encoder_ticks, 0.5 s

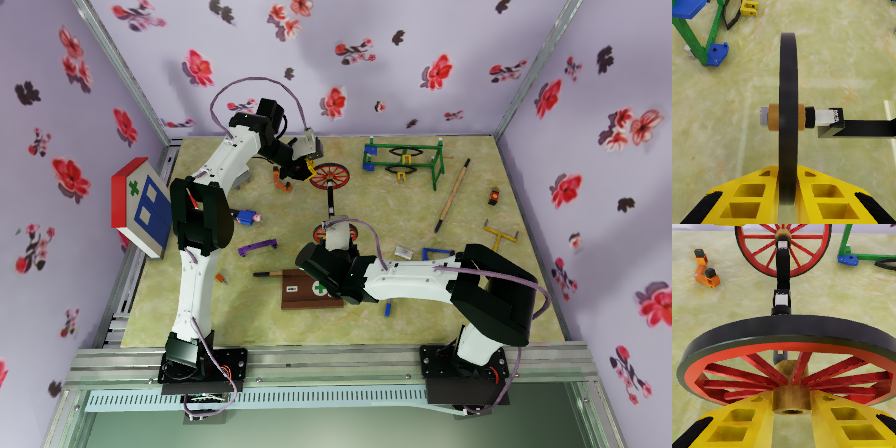R joints 66 98 54 -7 49 43, 280 -9 110, 86 4 -51, 6 -100 2, 21. L joints -17 138 131 -64 41 65, 480 54 133, 4 -70 -72, -100 -4 -1, 8. Camera -106 -5 847, 50 -1 -86, -1 -100 0
2799,3168,2657,1971,2608,2532,21,1850,3623,3534,1319,2517,2792,8

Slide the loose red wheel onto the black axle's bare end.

2797,3178,2667,1978,2604,2536,0,1848,3634,3554,1296,2525,2801,0
